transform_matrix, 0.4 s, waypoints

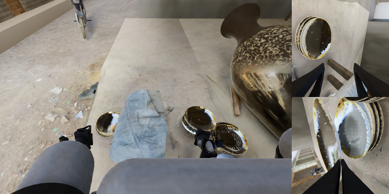R 474 -275 164, 83 -24 -50, -48 15 -86, 2. L 424 371 253, 90 0 -44, 44 0 90, 49. Base. Camera 62 61 901, 69 0 -72, 0 -100 0
right matrix: -0.282 -0.482 0.829 0.474 -0.959 0.146 -0.242 -0.275 -0.005 -0.864 -0.504 0.164; gripper: 0.002
left matrix: -0.003 0.445 0.896 0.424 1.000 -0.002 0.005 0.371 0.004 0.896 -0.445 0.253; gripper: 0.049
base: 0.000 0.000 0.000

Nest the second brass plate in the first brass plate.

right matrix: -0.281 -0.484 0.829 0.475 -0.960 0.150 -0.238 -0.275 -0.009 -0.862 -0.507 0.165; gripper: 0.000
left matrix: -0.002 0.443 0.897 0.425 1.000 -0.002 0.003 0.371 0.003 0.897 -0.443 0.253; gripper: 0.051
base: -0.002 -0.020 0.037
